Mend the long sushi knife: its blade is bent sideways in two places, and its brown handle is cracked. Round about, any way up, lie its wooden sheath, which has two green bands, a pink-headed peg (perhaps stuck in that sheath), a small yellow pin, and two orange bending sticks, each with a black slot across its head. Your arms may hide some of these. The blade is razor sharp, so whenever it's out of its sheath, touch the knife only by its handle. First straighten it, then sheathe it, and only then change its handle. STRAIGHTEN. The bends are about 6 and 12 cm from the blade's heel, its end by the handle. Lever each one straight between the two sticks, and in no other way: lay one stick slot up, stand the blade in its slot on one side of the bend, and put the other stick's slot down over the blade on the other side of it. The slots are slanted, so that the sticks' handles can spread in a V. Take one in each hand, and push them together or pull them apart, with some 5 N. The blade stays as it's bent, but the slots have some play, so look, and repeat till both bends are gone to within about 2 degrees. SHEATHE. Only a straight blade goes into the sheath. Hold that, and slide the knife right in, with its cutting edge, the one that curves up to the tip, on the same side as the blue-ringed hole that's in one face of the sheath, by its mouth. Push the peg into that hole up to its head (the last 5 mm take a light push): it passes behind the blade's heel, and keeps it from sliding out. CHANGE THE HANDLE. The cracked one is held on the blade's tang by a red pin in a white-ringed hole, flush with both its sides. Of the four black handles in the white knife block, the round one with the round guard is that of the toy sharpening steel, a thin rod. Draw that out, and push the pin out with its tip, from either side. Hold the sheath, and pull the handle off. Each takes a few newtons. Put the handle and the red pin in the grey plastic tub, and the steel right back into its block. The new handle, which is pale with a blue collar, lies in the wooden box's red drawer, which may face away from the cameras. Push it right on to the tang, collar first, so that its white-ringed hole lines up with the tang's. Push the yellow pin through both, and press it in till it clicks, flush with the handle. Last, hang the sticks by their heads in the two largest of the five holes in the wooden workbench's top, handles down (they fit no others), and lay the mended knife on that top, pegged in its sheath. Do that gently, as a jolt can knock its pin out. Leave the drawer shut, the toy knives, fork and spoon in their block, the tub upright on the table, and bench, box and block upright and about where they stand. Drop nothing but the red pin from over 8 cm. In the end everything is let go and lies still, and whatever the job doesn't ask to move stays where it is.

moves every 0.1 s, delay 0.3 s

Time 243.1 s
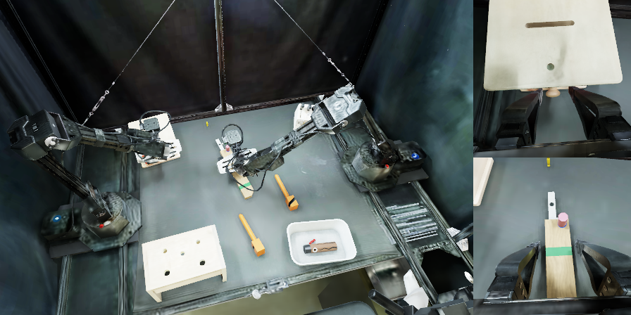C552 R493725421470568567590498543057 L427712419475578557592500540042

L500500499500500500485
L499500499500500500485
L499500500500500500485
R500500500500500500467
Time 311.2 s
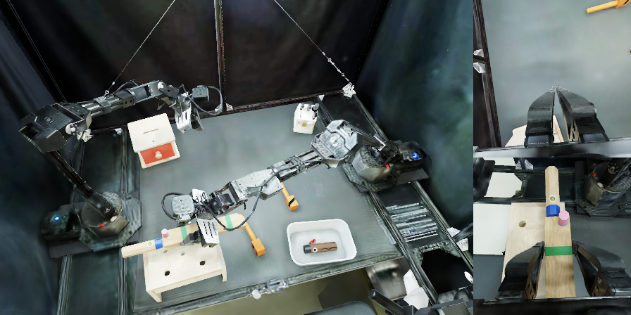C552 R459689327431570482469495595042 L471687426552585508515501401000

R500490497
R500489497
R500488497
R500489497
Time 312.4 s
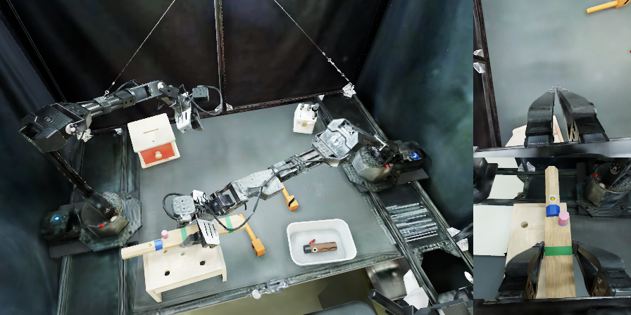C552 R459689326431569480469496595042 L471687426552585508515501401000

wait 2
R500504500501500499490
R501509500
R501512499
R501512499
R500509499
R500509499
R500509500
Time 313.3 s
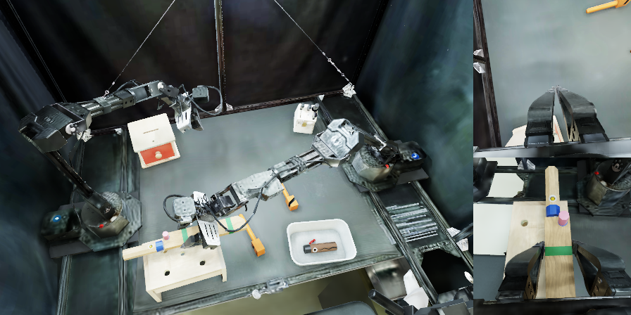C552 R459691326431570480469496595042 L471687426552585508515500401000

R500509500
R500508500
R500505500
R500505500
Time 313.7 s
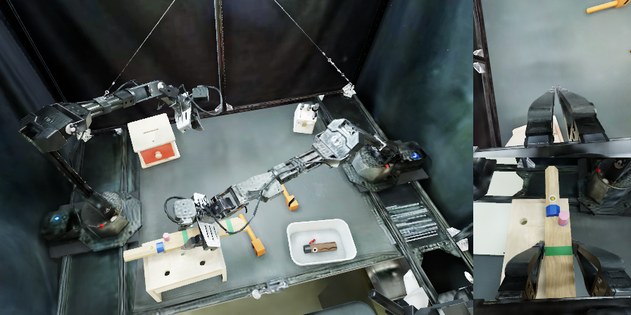C552 R459692326431570480469496595042 L471687426552585508515500401000

R501505499
R500504500
R501505499
R500503500500500499517
R499503501500500499517
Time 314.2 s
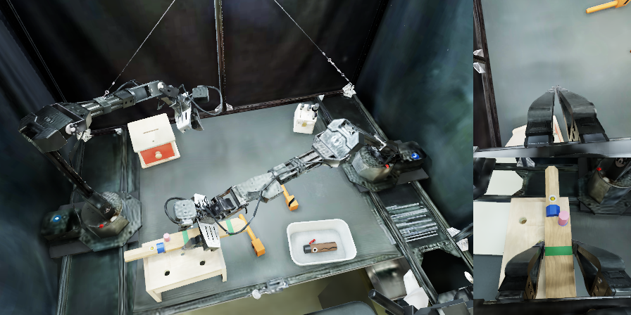C552 R459693326431570480469496595042 L471687426552585508515500401000

R500503499500500499513
R500503500
R499502500
R500504500
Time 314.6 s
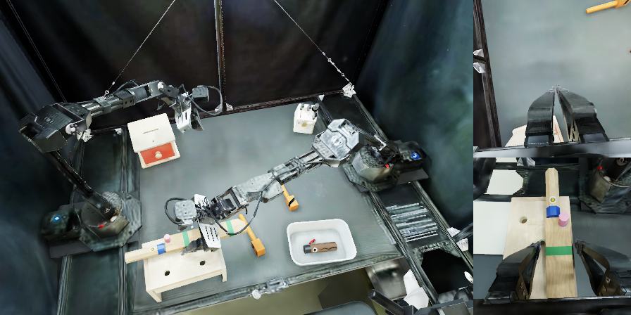C552 R460693326431570480469497595056 L471687426552585508515500401000

R499503500
R500505500
R500505500
R500504501
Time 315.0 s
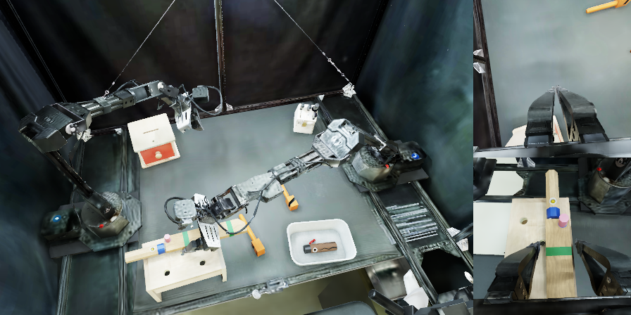C552 R459693326431570480469497595057 L471687426552585508515500401000

R500502500
hold
hold
R506487502
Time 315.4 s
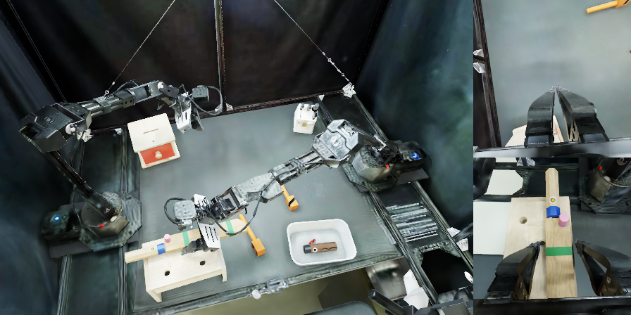C552 R459694326432570480469497595057 L471687426552585508515500401000

R511472504
R522464508502497499500
R529460510504495499500
R523471509503496499500
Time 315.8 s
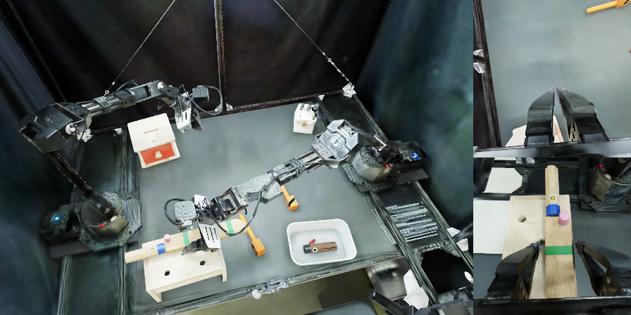C552 R460694326432571480469496595057 L471687426552585508515500401000

R526484511506492497500
R533492516509489495500
R528493515507491496500
R529494518507491495500
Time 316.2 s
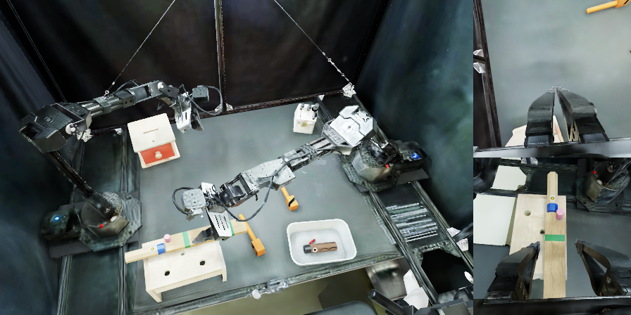C552 R468684329434573480463492593057 L471687426552585508515500401000

R532496522509489495500
R526496520507492495500
R528498519508491495500
R533502522511488494500
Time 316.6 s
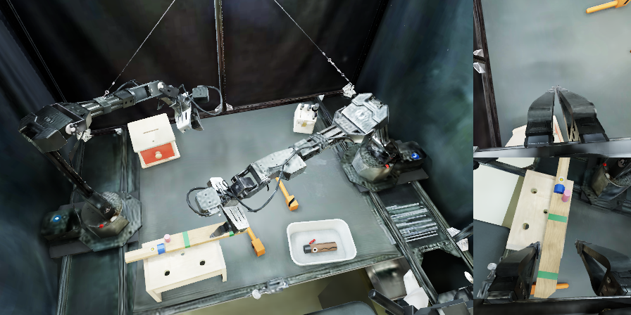C552 R478683333442579479449484585057 L471687426552585508515500401000

R525501518508492495500
R527502518508491495500
R531506521510488494500
R524504516507492495500
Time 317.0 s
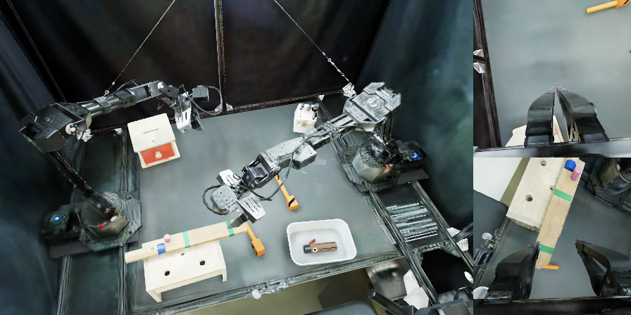C552 R488683338449584481436478574057 L471687426552585508515500401000

R525506517508492494495
R531509519511489493495
R533510521511488493494 L508498487502505503500
R531510519510488494500 L515496474503509506500
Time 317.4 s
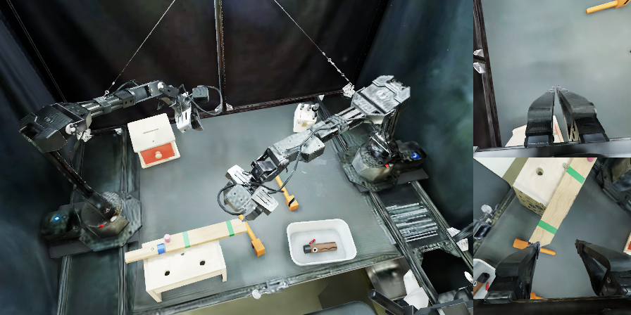C552 R496684343456588484426474562056 L471687426552585508515500401000

R527510516509490494500 L520495467504512507500
R527510516509490494500 L521493464505514508500
R528511516510490494500 L520493465505513508500
R527511515510490494500 L519493467505513507500
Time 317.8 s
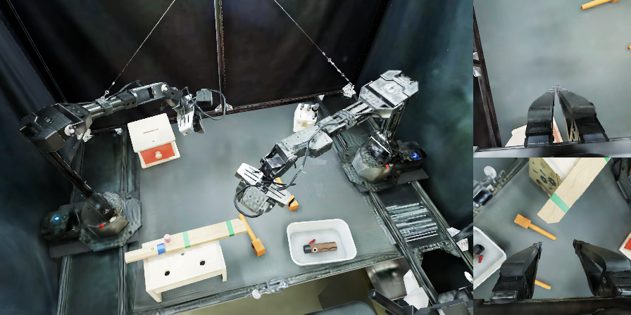C552 R505686348463592489417472548050 L472688423549587507511502401000

R528511513510490494500 L519494467505513507500
R528513514510489494500 L520493466506513508500
R527513513509490494500 L519493467506512508500
R526515513510489494495 L519496466505513508514
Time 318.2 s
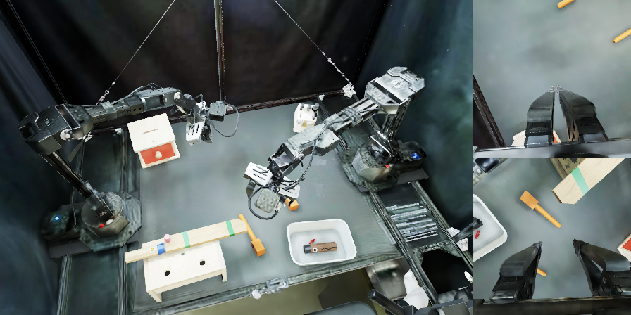C552 R514689354470595496409473531050 L481687409541591504493508401000

R527517514511489493495 L519497467505513509508
R526517512510490494500 L518498469504511509500
R525520513510490493500 L519499468505512509500
R525522514511488493500 L520498467505513509500
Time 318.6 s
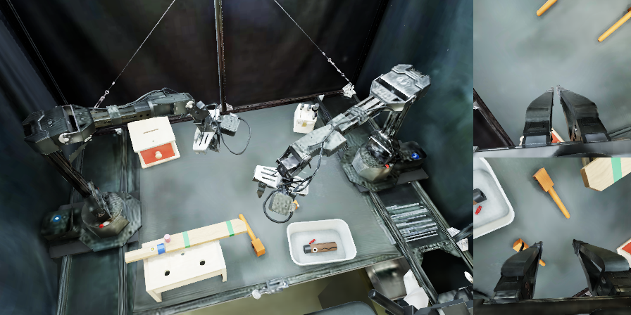C552 R521692358475597503404475515047 L487685396533594504477513404006

R524521513510490493500 L518497470505512508500
R523523513510489494500 L518498469505512508508
R525526513511488493500 L518498468506513509508
R522524512510489494500 L516499471505511508505
